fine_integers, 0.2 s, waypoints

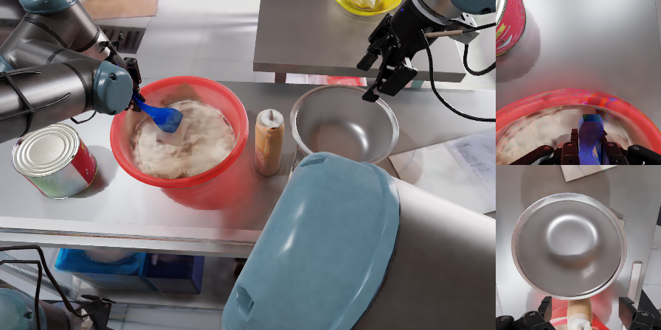R 438 -274 309, 0 34 -94, -100 0 0, 76. L 505 214 157, 15 -18 -97, 95 -24 19, 22. Camera -46 -83 781, 53 3 -85, 5 -100 -1
43824,-27357,30863,-20354,20335,3579,7600,50506,21408,15710,23083,17683,83,2227

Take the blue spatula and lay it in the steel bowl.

43768,-27361,30903,-20326,20337,3539,7596,50521,18912,23159,23029,17644,11,12
